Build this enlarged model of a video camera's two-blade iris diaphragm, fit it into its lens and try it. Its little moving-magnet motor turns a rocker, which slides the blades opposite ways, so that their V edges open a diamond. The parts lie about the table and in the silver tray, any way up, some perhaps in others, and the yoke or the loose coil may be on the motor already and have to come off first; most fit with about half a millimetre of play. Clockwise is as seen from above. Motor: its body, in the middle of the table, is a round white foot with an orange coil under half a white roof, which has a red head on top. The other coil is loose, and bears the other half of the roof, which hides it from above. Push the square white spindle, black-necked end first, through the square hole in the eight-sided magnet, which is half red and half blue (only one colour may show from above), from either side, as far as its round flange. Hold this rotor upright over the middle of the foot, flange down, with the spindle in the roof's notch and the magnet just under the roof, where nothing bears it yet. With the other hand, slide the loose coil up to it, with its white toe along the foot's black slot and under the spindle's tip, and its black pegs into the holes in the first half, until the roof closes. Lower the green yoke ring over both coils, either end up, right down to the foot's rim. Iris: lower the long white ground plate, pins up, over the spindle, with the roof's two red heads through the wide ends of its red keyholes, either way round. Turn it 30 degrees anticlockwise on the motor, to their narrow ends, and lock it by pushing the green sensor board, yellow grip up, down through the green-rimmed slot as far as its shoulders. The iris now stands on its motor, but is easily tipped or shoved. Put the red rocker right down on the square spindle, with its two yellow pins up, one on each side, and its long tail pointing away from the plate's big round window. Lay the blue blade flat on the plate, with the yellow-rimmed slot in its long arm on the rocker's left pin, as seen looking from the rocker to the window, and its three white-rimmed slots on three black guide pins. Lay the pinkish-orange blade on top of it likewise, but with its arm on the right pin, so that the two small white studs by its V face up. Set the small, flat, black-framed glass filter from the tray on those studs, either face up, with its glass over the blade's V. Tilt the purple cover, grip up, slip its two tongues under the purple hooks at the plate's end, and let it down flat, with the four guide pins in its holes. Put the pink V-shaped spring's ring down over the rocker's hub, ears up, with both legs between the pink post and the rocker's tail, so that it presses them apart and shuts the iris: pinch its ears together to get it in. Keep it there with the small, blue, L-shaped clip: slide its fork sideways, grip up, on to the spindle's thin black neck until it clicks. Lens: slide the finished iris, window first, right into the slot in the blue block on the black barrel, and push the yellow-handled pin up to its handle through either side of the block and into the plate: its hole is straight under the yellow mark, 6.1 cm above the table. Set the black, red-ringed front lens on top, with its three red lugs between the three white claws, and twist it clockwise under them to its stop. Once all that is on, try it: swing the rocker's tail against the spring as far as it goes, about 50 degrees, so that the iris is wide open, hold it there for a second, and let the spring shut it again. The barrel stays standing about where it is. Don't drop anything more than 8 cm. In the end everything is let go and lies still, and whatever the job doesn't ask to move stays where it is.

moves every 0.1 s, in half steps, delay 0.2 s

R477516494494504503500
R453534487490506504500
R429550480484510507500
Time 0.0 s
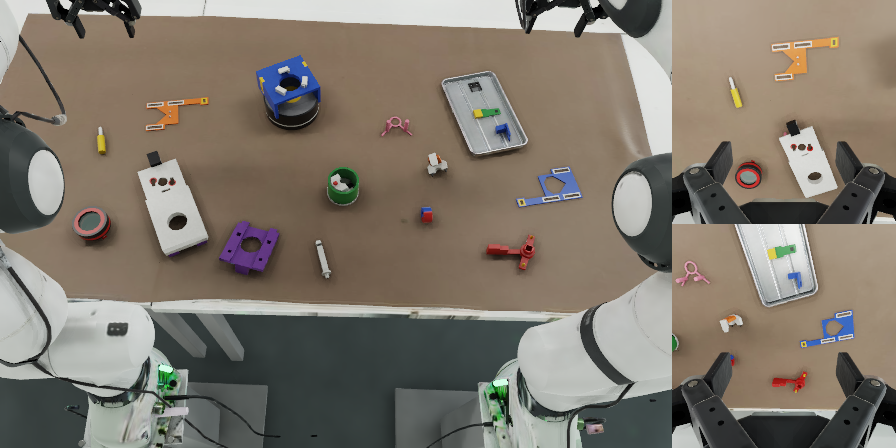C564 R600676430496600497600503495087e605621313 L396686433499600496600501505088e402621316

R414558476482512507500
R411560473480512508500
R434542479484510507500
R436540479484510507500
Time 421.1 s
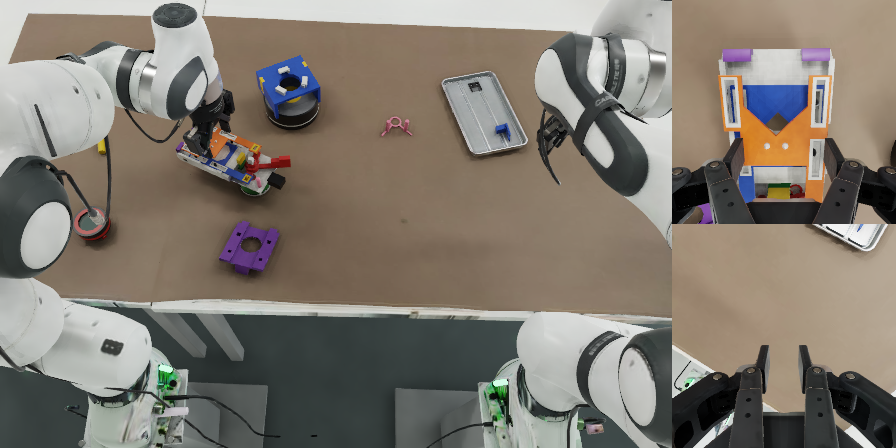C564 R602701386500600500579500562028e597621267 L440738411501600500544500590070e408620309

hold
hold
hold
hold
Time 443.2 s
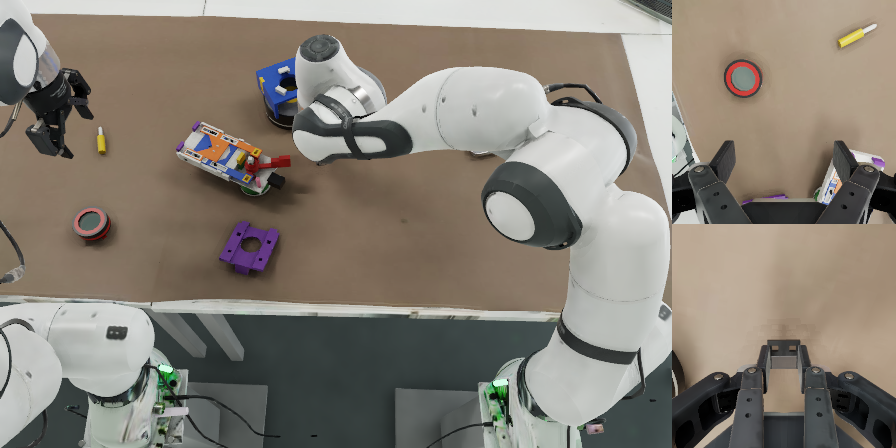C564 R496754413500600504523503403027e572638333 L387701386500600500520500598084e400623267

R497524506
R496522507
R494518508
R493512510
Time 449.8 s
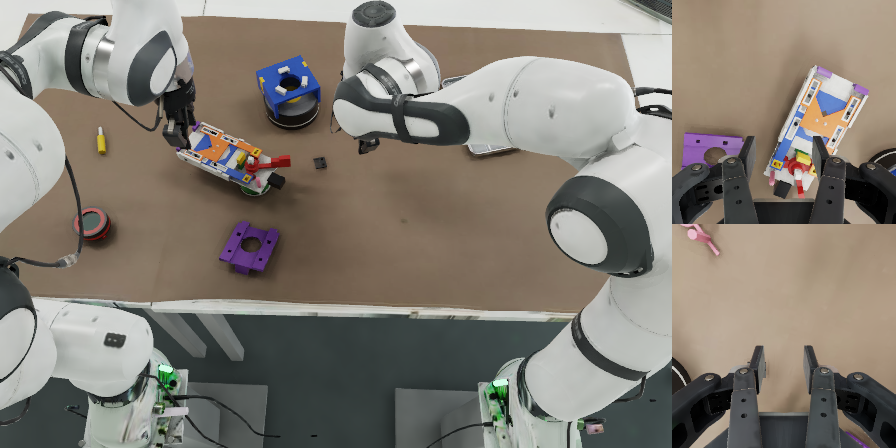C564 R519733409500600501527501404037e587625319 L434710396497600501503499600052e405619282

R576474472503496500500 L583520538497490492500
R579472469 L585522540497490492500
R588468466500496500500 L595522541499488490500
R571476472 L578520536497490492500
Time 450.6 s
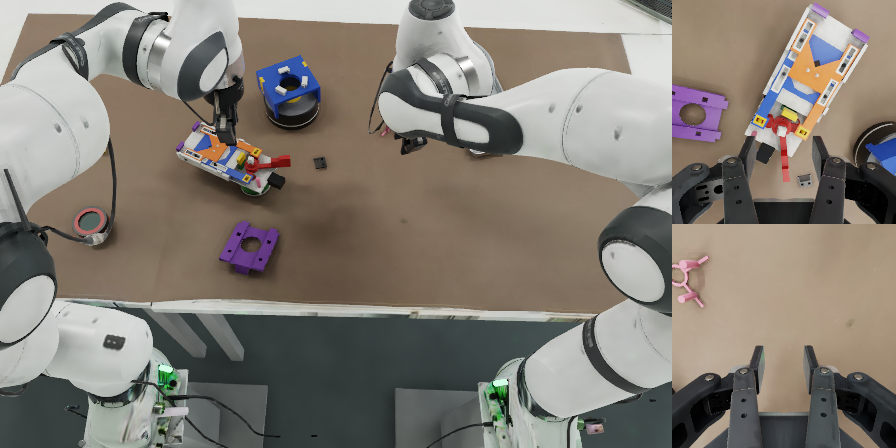C564 R540725403501600500530500405037e597619305 L454714401497600501496499600052e409618293

R574474472503496503500 L552518530497494494500
R576474469 L548516531497494494500
R586470468 L548516531499494496500
R568476472 L540516531499494496500
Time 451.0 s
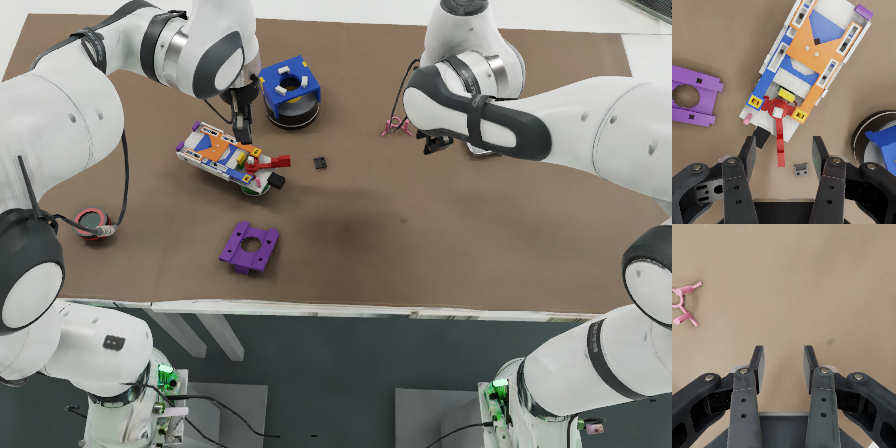C564 R551721401501600500532500405037e601618298 L460715403498600501493499600052e410619298

R571474472503498503500 L528514528499496496500
R572474471503496503500 L518512527
R585470469 L513512524
R568476475 L511510523
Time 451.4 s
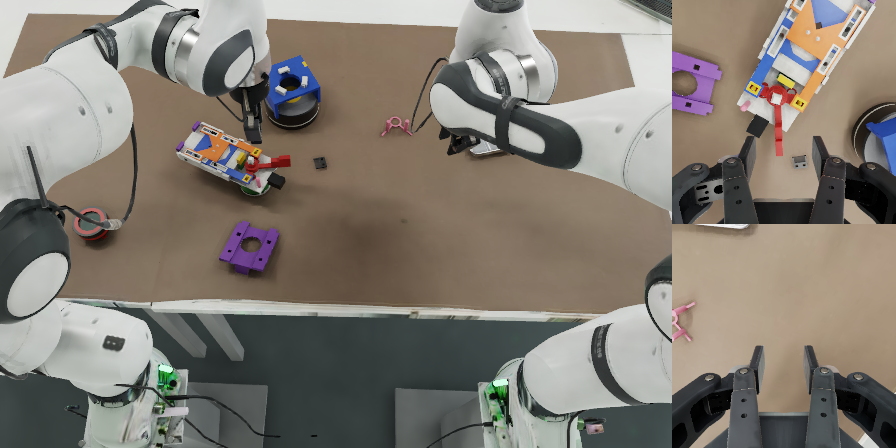C564 R561717398501600500533500406037e605617291 L464716404499600500492500600052e411619301

R572474473501496501500 L511510523
R575474473 L508510520
R585472472 L507508516
R571478478503496500500 L501506510
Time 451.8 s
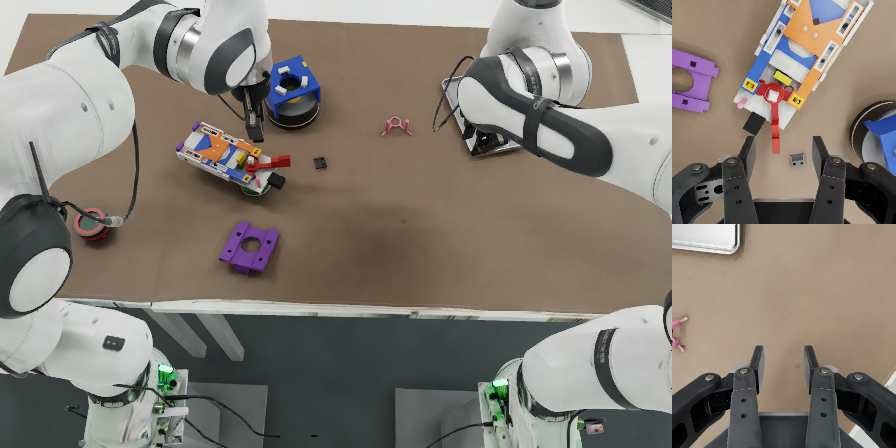C564 R572712395500600499534499406037e609618284 L465716405500600500491500600052e411619302

R575476476504496499500 L499500504
R579474475506496497500 L496496501
R588472475506496497500 L493496499
R572478479504496496500 L493496499
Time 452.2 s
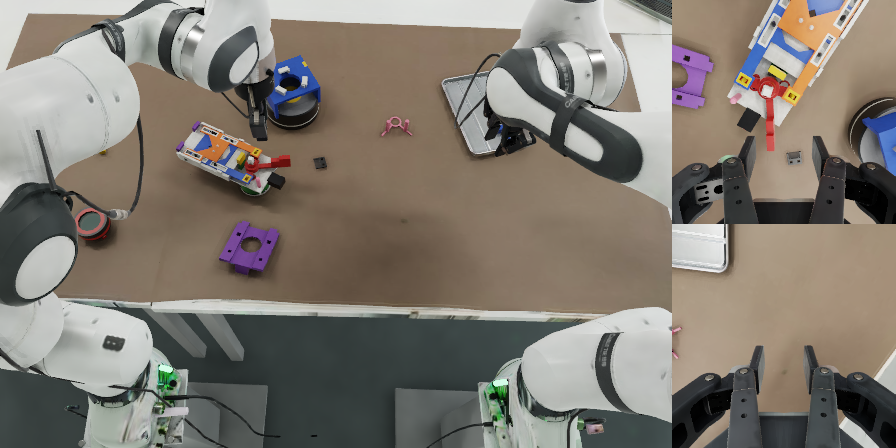C564 R581708392498600498536499407037e611618278 L467717407501600499491501600052e411619305

R568480480504496496500 L492498497
R559484483506496494500 L493498496
R558488485506496494500 L494498497
R555488487506496494500 L496498496
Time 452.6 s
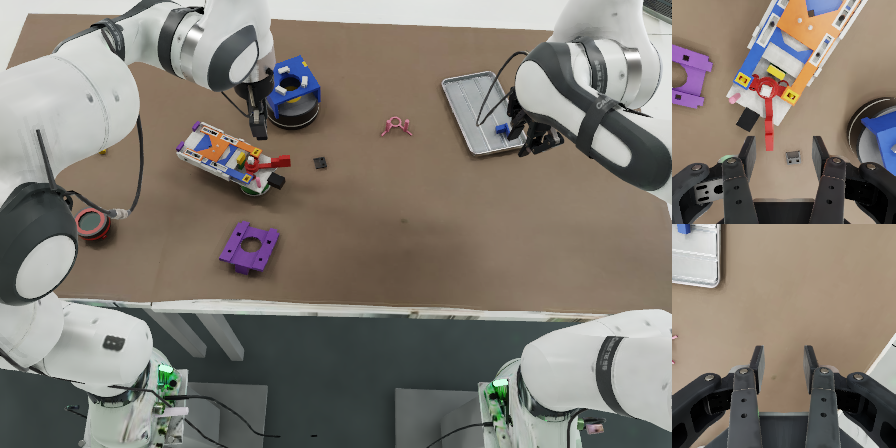C564 R590704389497600498537500407037e613619273 L467717407501600499490501600052e411619305

R545492489504498496500 L496498496
R540494489503498494500 L496498496
R535494490503498494500 L496498496
R537496492504498493500 L496498496
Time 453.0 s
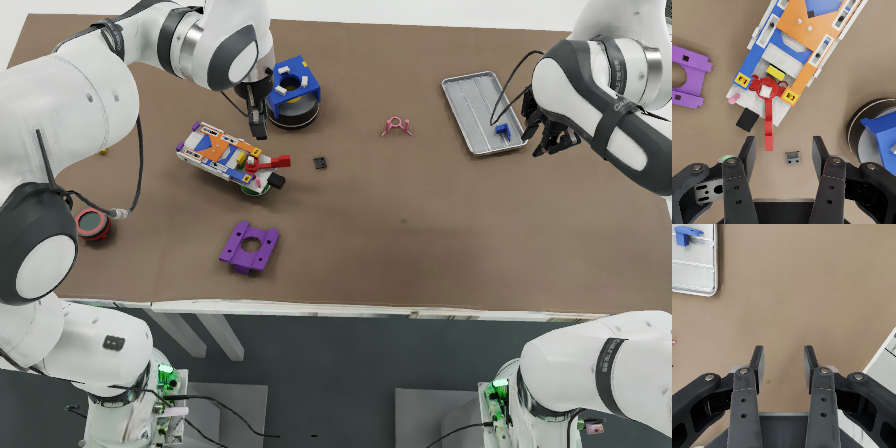C564 R596702388497600499538500407037e613620270 L466717407501600499490501600052e411619305

R535494493504498493500 L496500496
R537492492506498494500e517508480 L496502496
R537492492504498496500e518508479 L497502494
R531494492504498496500 L499502496
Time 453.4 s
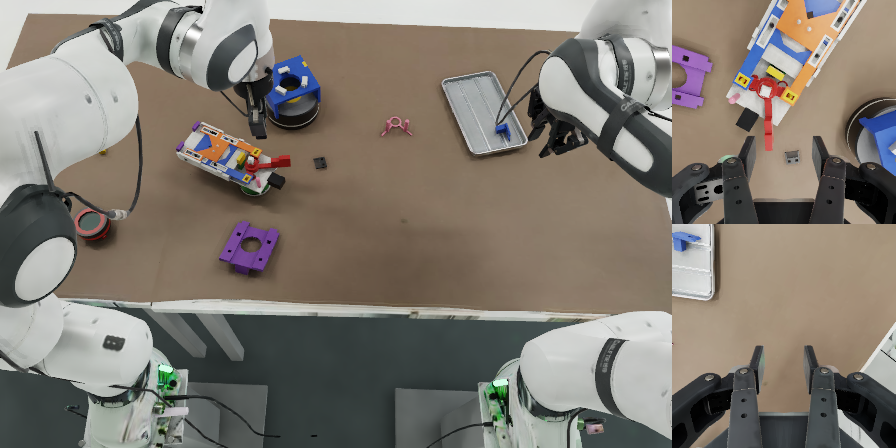C564 R598701387497600499538500407037e614620269 L466717407501600500490500600052e411619304

R523496494504498496500
R516498496503496494500
R511500497503496494500
R511502497503496494500
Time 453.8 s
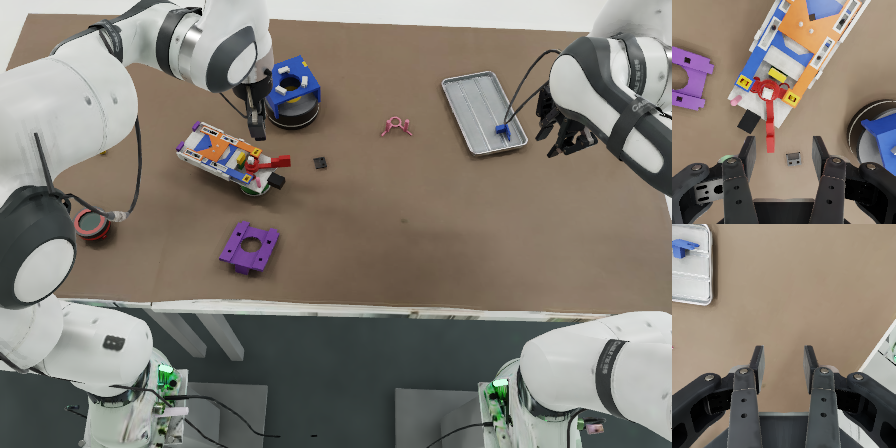C564 R601700387497600499538500407037e615621268 L466717407500600500490500600052e411619304

R511500497503498494500
R508500497
R504500499
hold
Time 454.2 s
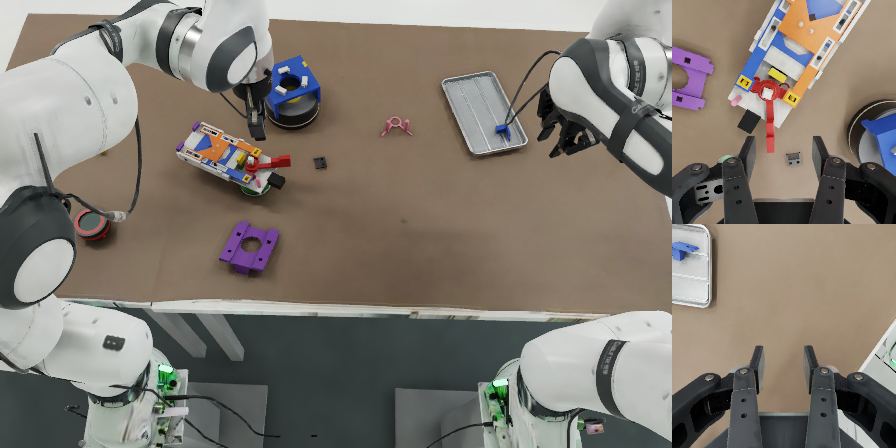C564 R602701386499600499539499408037e615621268 L466717407500600500490500600052e411619304

hold
hold
hold
hold
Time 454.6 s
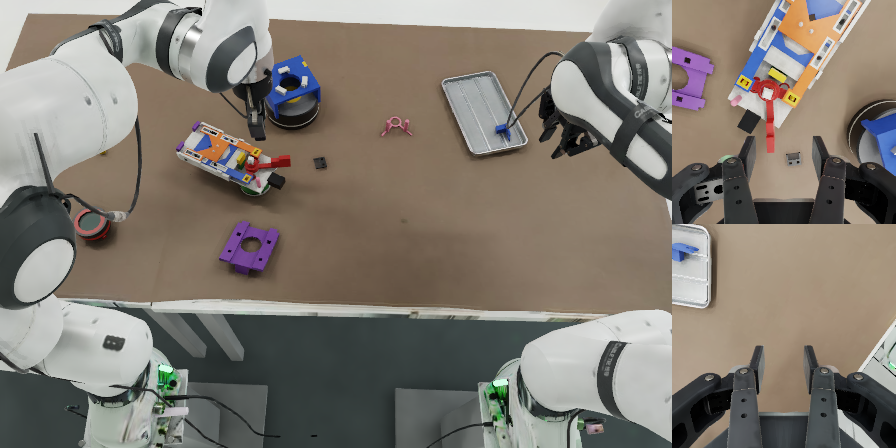C564 R603700386499600499540500408037e616621267 L466717407500600500490500600052e411619304

R499502504
R499502504
hold
hold
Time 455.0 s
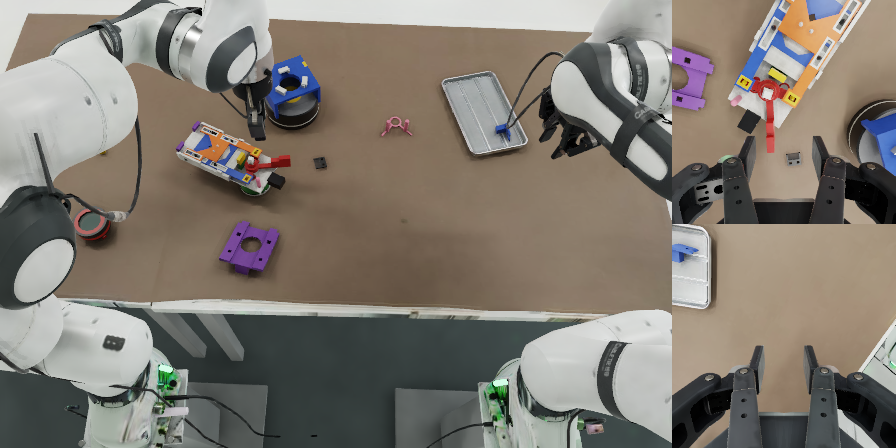C564 R603700386499600500539500408037e616621267 L466717407500600500490500600052e411619304

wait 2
L520514506500498500500
L541528510500496500500
L565544517500492500500
L585556529500490500500
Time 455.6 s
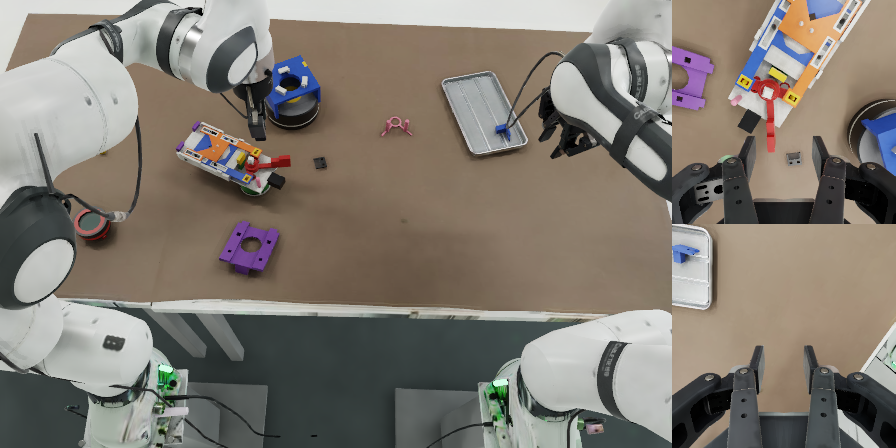C564 R603701386499600500539500408037e616621267 L466717406500600500491500600052e412619304

L590560534500488497500
L595564541500488497500
L593568543500486497500
L592568541499486499500
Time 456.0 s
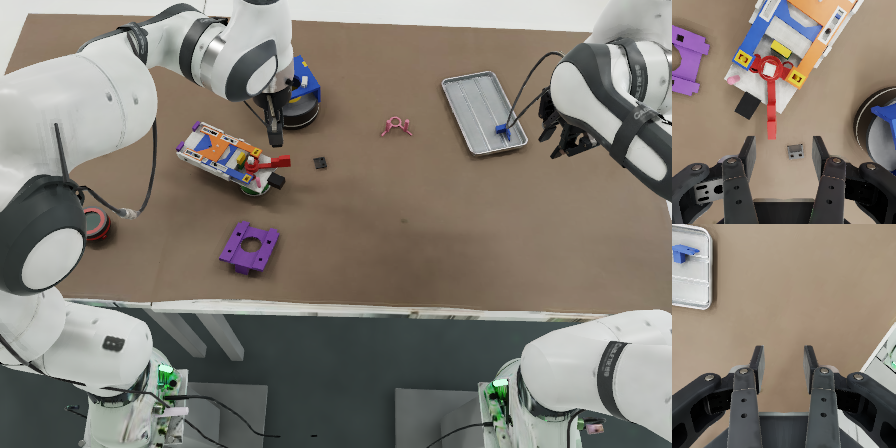C564 R603701386499600500539500408037e616621267 L475723407499600500488500599052e414620310

L588576537499486499500
L583582536499486496500
L573582534499486496500
L554562528500490497500
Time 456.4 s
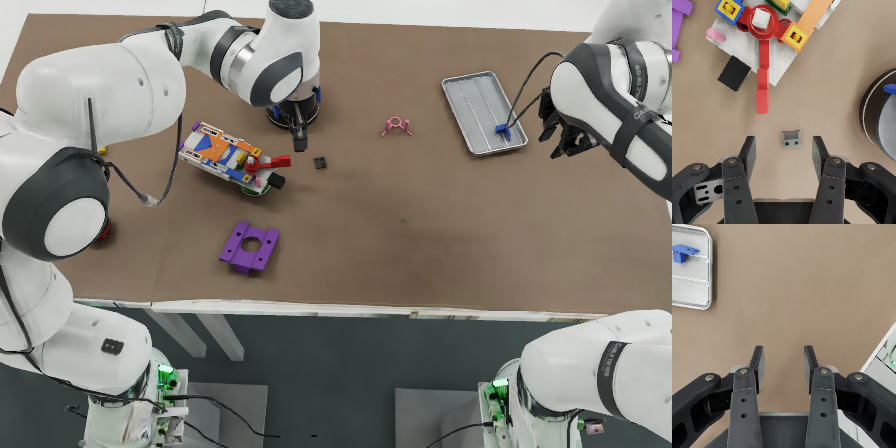C564 R603701386499600500539500408037e616621267 L485732410499600500484500599052e417624320

L542556526500490497500
L535550521500490497500
L531548520501490499500
L528548517501490499500
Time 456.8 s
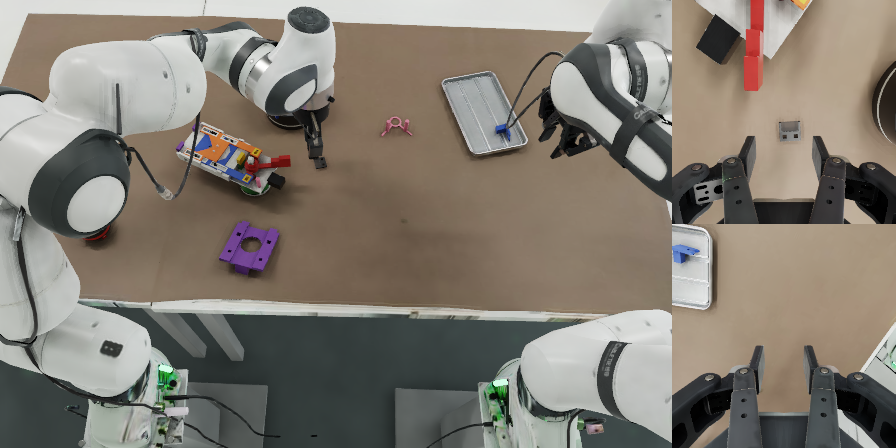C564 R603701386499600500539500408037e616621267 L491741412499600499481500598052e420627328

L525538517501492499500
L523536517501492499500
L518534518501492499500
L518534518501492499500
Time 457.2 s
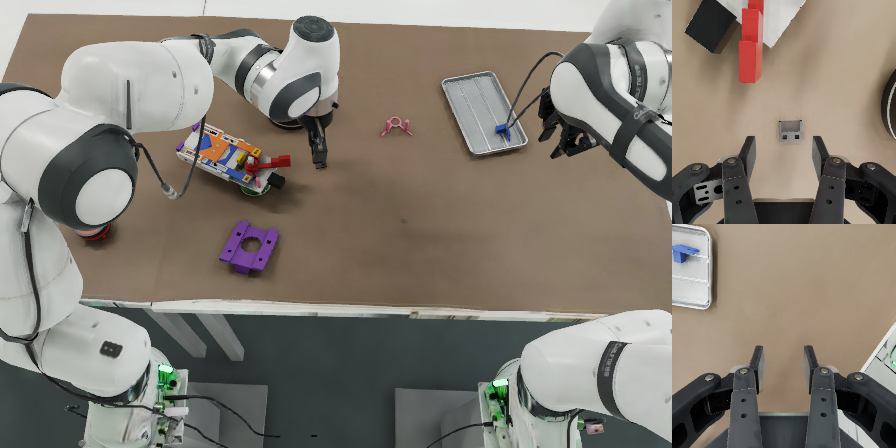C564 R603701386499600500539500408037e616621267 L493745412499600499480500598052e421629331

L517536517501492499500
L517536517501492499500
L517536517501492499500
L516530516501494499500
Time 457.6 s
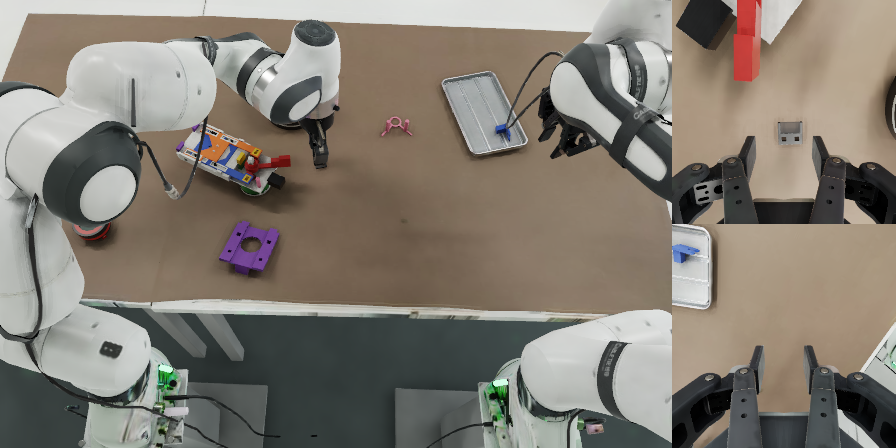C564 R603701386499600500539500408037e616621267 L494748412499600499479501598052e421630332

L516524516501494499500e520514514
L516520516501494499500e520512511
L517516514501494499500
L518514510500494497500
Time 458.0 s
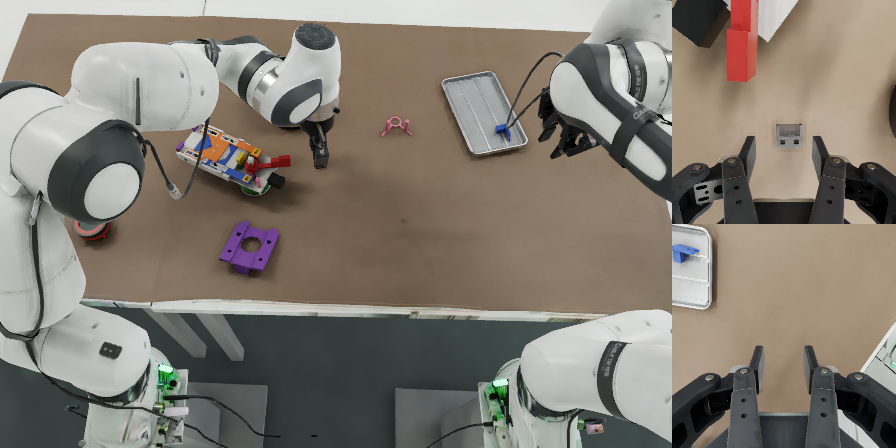C564 R603701386499600500539500408037e616621267 L493750413499600500478500598052e422631333

L518514510500494497500
L514514509499494496500
L511512506
L508508503
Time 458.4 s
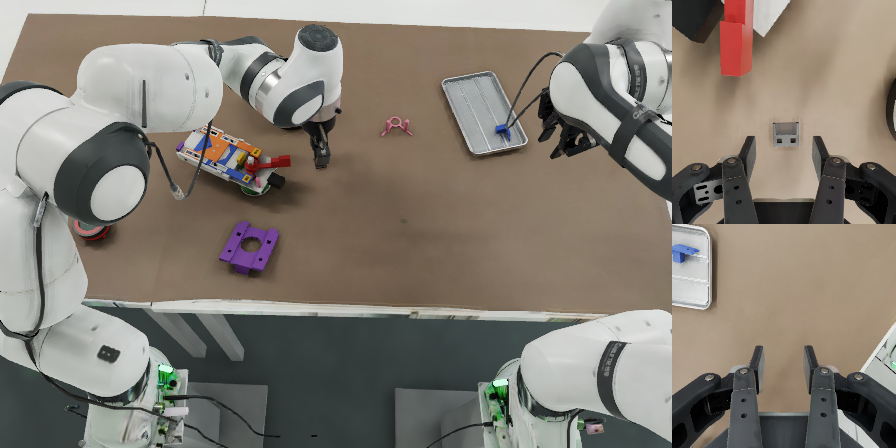C564 R603701386499600500539500408037e616621267 L494750414499600501478499598052e423631333

L506502500
L503498497
L500496497
L499496496
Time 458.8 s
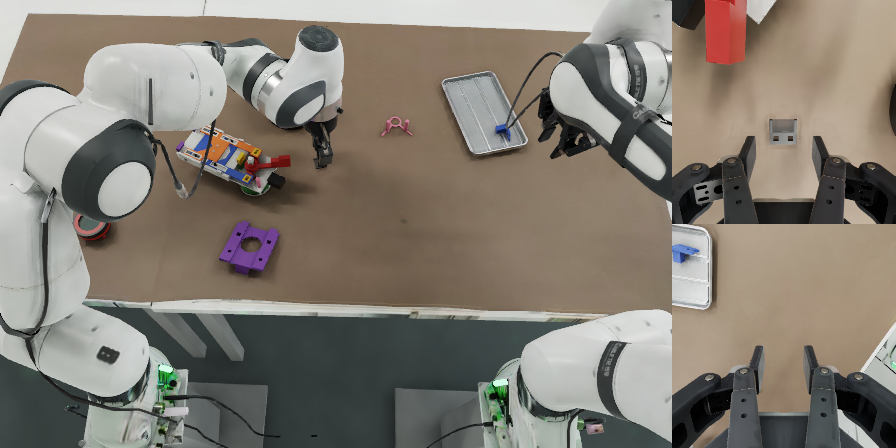C564 R603701386499600500539500408037e616621267 L496752415500600500476500597052e424632335

L497496497
L497496497
L497496497
L497496497
L497496497
L497496497
L497508497
L497518497
L497526497
L497532497
L499530499
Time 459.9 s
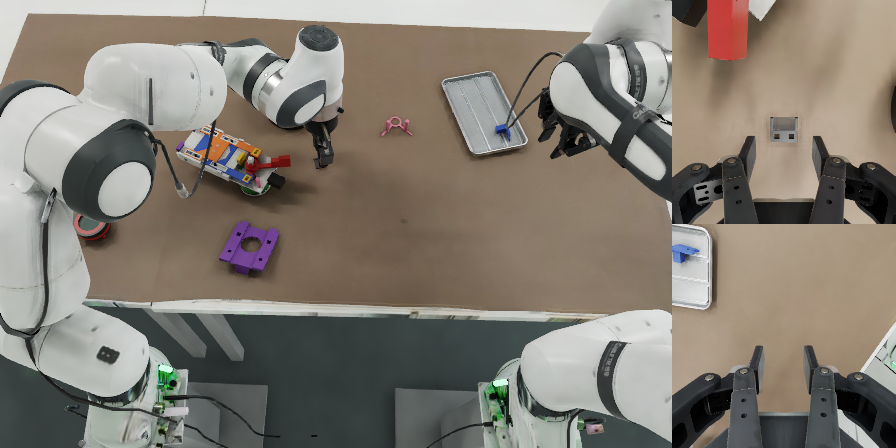C564 R603701386499600500539500408037e616621267 L496752414500600500476501597052e424632335

L499530501
L500532503
L500534503
L500536503
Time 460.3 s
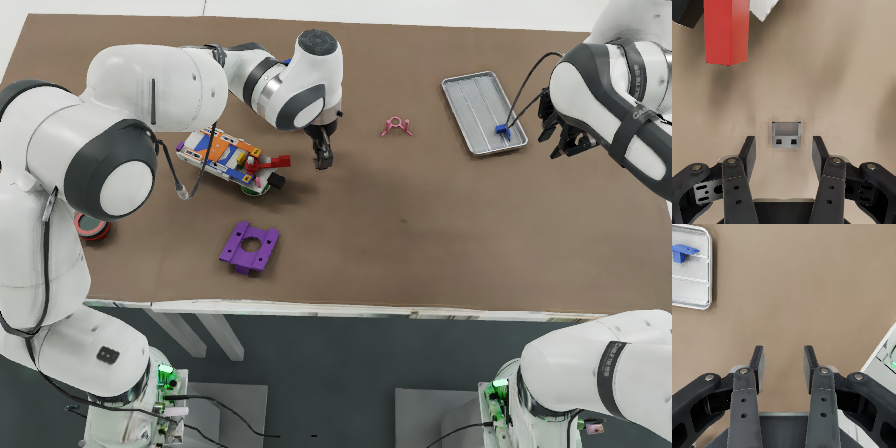C564 R603701386499600500539500408037e616621267 L496754414501600499476501597052e425633336

L499530501e517510506
L499524501e514508503
L499518501
L501514499
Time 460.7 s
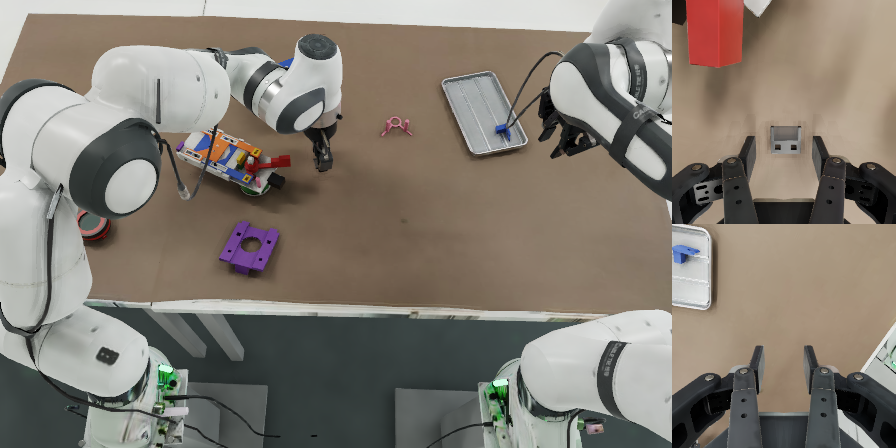C564 R603701386499600500539500408037e616621267 L495757414501600499475501597052e425634337

L500512500
L500512500
L500512500
L500510500
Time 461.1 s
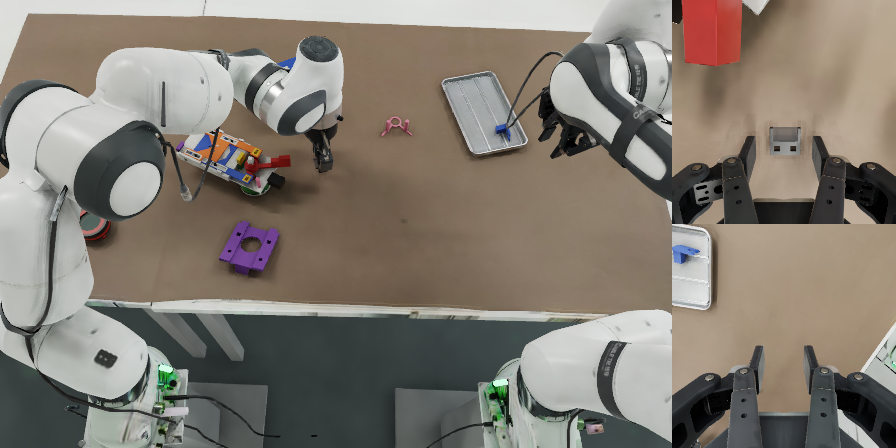C564 R603701386499600500539500408037e616621267 L496758414500600500475500597052e426634336

L501506499
L501502501
hold
hold
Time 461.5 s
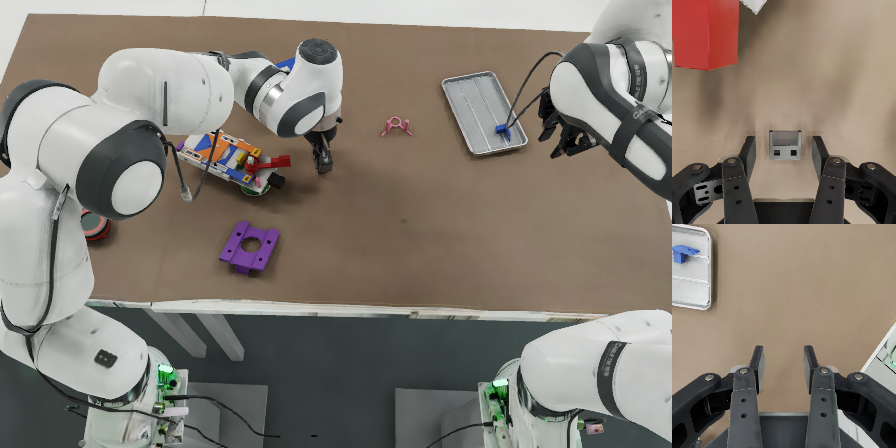C564 R603701386500600500539500408037e616621267 L495759414500600500475500597052e427634337

L501498501500502500460
L501498501500502500460
L501498501500500500460
L501498501500500500464
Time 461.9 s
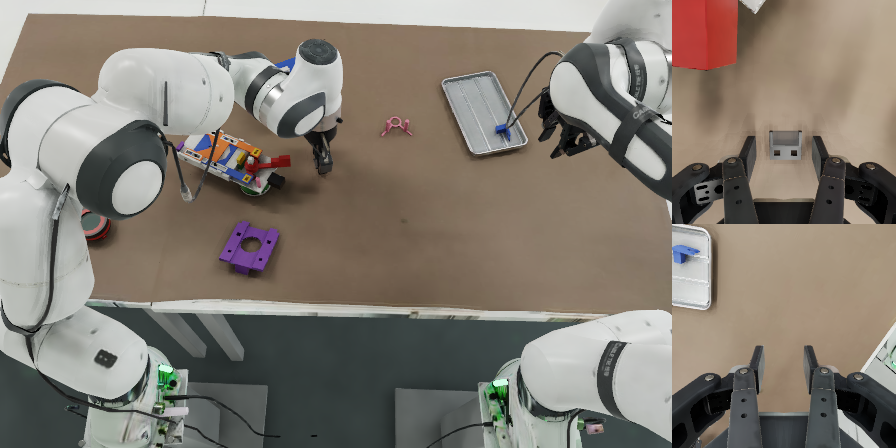C564 R603701386500600500539500408037e616621267 L496759414500600500476500597044e427634337

L501498501500500500473
L501498501500500500473
L501498501500500500473
hold
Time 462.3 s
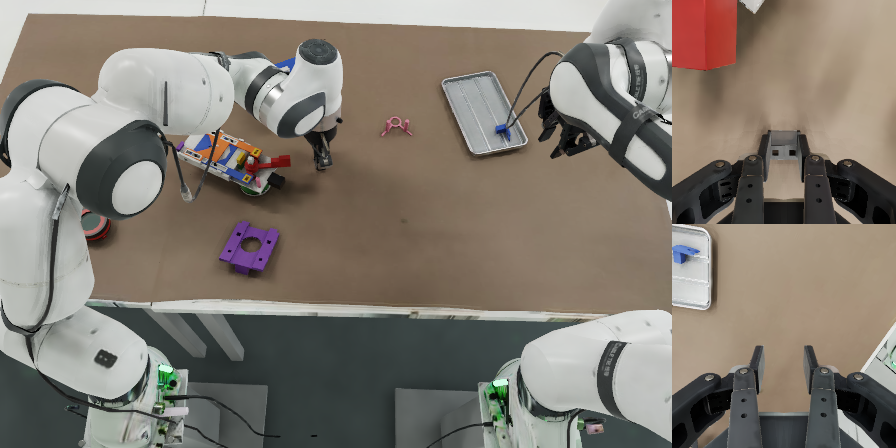C564 R603701386500600500539500408037e616621267 L496759414500600500476500597027e427634337

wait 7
L499482499
L499466499
L493436499
L486412494
L469382491500512503490
L452364489500524503490
L425362487499532501490
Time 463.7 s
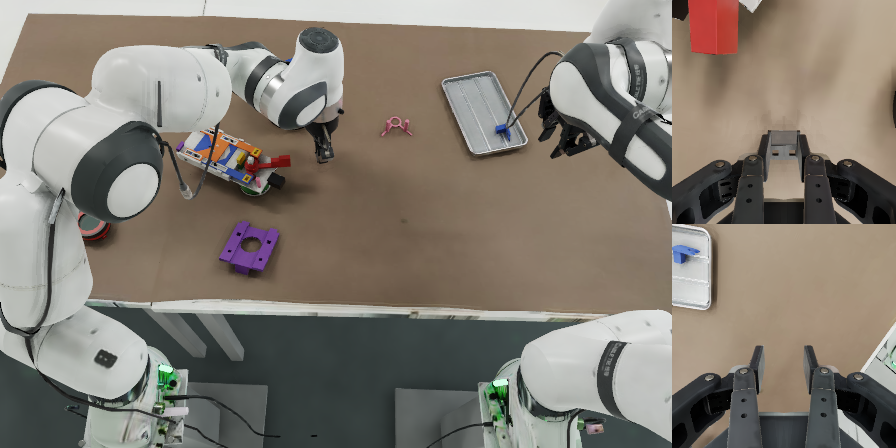C564 R603701386500600500539500408037e616621267 L496752415501600500477500597027e425632334

L404368486500536500490
L393398486500534500490
L388428481500530500490
L388454476500526503490
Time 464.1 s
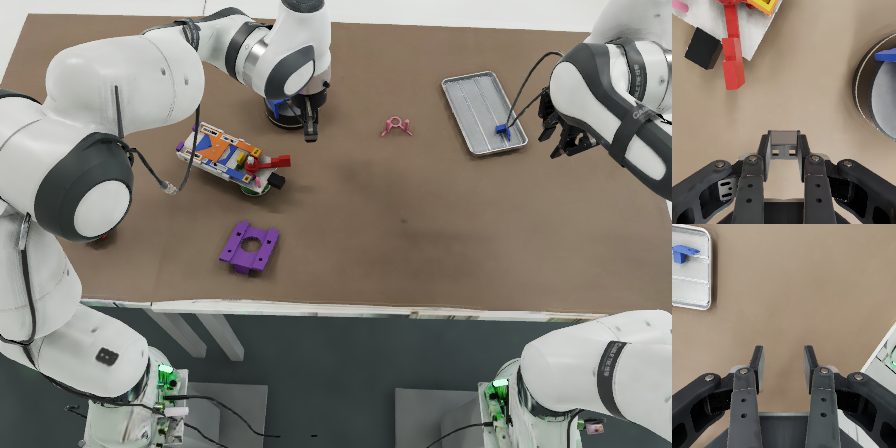C564 R603701386500600500539500408037e616621267 L489732416501600499494501600027e420626325

L387474474500524503490
L387486474500524503490
L384490474499524501490
L412494474500516503490
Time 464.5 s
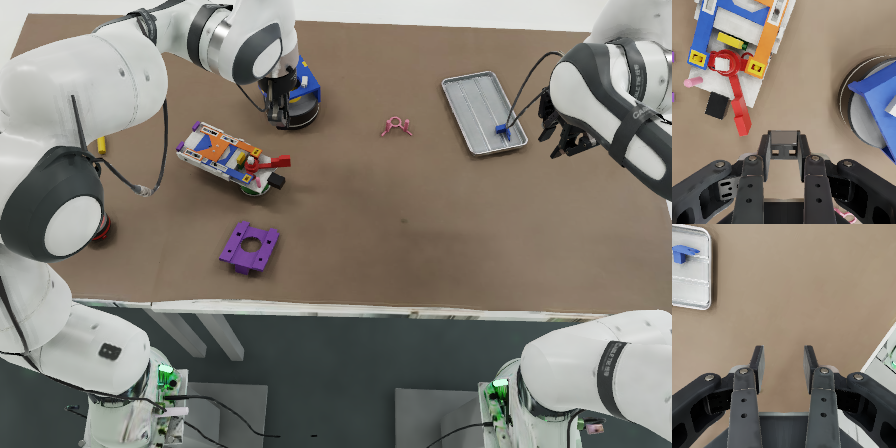C564 R603701386500600500539500408037e616621267 L475723416502600499509500600027e415622317

L412500474501516501490
L410508474501518501490
L397512476501522501490
L417510481501516501490
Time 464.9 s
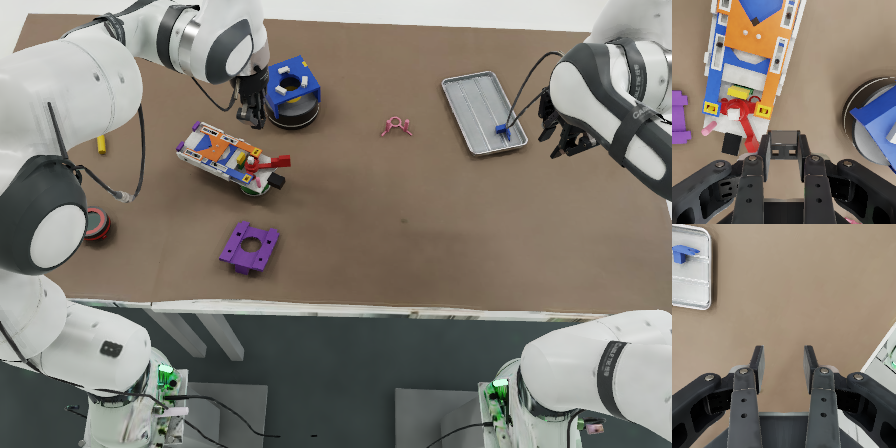C564 R603701386500600500539500408037e616621267 L462722415502600499520501598027e411621312

L415516483503516500490
L415522483504518499490
L418526483504518499490
L422534481503518500490
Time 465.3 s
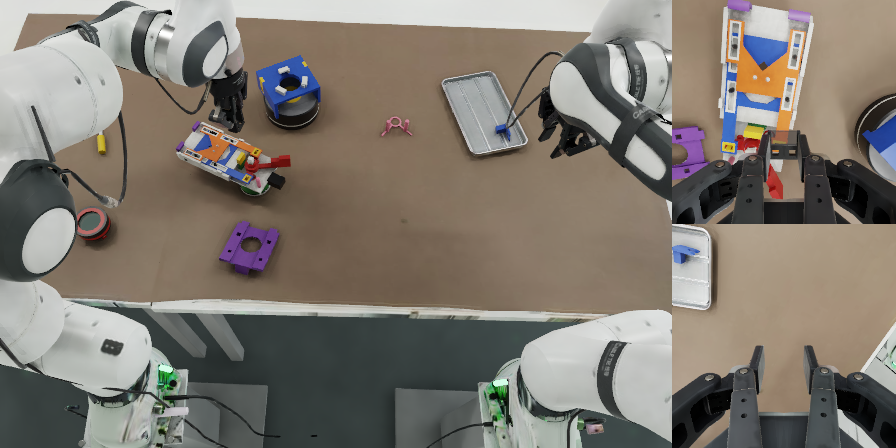C564 R603701386500600500539500408037e616621267 L451724414502600497531502595027e409620309

L434536481504516501490
L446534483504512501490
L462532484504510501490
L472530486504506501490
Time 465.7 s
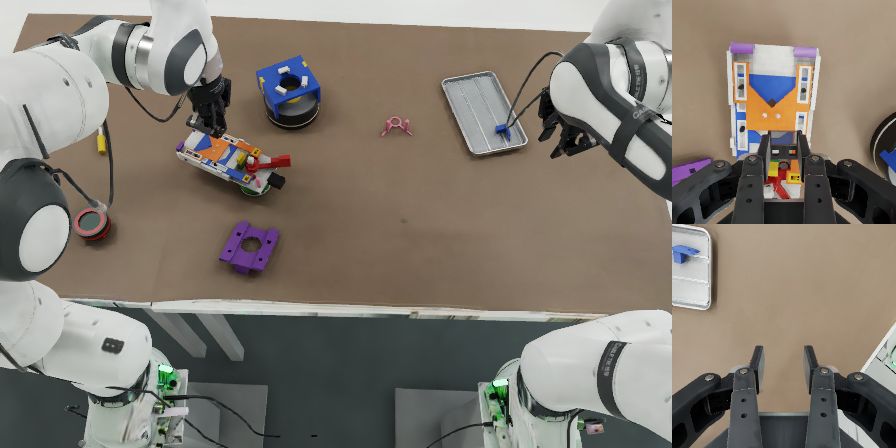C564 R603701386500600500539500408037e616621267 L441729413502600497540502592027e408619308

L480526489504504501490
L483524489503504500490
L483524491
L484524493
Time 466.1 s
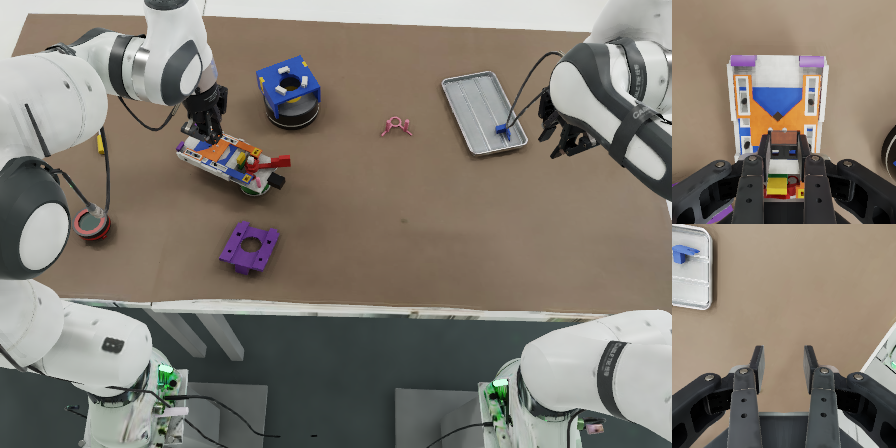C564 R603701386500600500539500408037e616621267 L439733412502600498544501590027e407619308

L487526496
L489526497
L489522497
L489518497
